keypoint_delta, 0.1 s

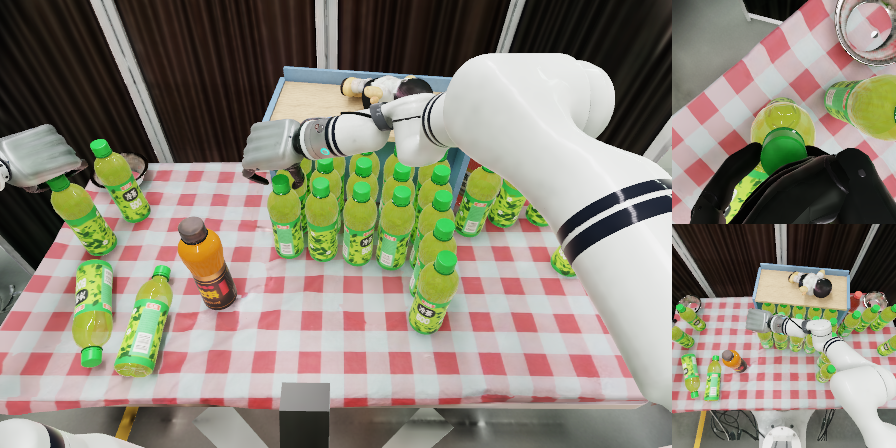R -100 505 524, 0 99 -13, -98 2 19, 45, tips -36 93 116, -53 129 134, -44 85 76, -55 85 59, -71 83 44. L -506 507 531, -17 97 15, 65 -1 76, 30, tips 28 97 112, 49 122 134, 51 84 90, 60 82 69, 72 87 49. Camera 704, 0 76 65, 100 0 0

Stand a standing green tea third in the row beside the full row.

R501503499508500496495501499t500501499i500499500 L499500499480501478519500522i500500500
